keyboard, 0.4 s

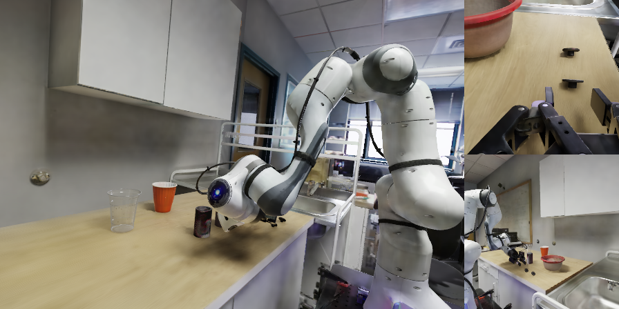R 144 269 797, 48 42 77, 85 -2 -53, 46. Camera 464, 1 6 100, 100 -9 0

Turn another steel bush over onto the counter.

> a20 r35 w70 k26 q5 j1
